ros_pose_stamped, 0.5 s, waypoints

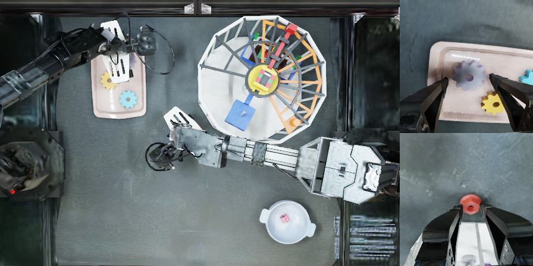R 97 8 19, 5 -7 -100, 78 63 -1, 23. L 291 205 18, 1 -9 -100, -98 -19 1, 62. Camera 113 0 897, -3 -1 -100, 0 -100 1
right_pose: {position: {x: 0.0969, y: 0.0078, z: 0.0192}, orientation: {x: 0.430, y: 0.902, z: -0.024, w: 0.037}}
right_gripper: {position: 0.0230}
left_pose: {position: {x: 0.2907, y: 0.2046, z: 0.0180}, orientation: {x: 0.772, y: -0.634, z: 0.031, w: 0.030}}
left_gripper: {position: 0.0618}

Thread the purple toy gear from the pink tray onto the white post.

right_pose: {position: {x: 0.0969, y: 0.0078, z: 0.0192}, orientation: {x: 0.429, y: 0.902, z: -0.024, w: 0.036}}
right_gripper: {position: 0.0135}
left_pose: {position: {x: 0.2903, y: 0.2038, z: 0.0130}, orientation: {x: 0.772, y: -0.634, z: 0.028, w: 0.030}}
left_gripper: {position: 0.0617}
